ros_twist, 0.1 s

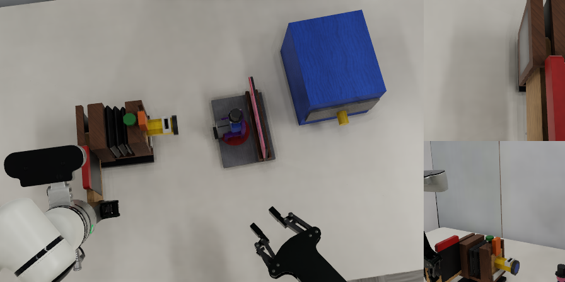R 233 -67 170, 82 52 -24, 54 -84 0, 29. L 309 191 78, 26 -1 -97, -3 -100 0, 11. Camera 168 24 921, 26 -4 -97, -14 -99 0

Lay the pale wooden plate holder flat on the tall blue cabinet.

right_twist: {linear: {x: 0.000, y: 0.000, z: 0.000}, angular: {x: 0.00, y: 0.00, z: 0.00}}
right_gripper: {position: 0.029}
left_twist: {linear: {x: -0.025, y: 0.001, z: 0.000}, angular: {x: 0.00, y: 0.00, z: 0.00}}
left_gripper: {position: 0.008}
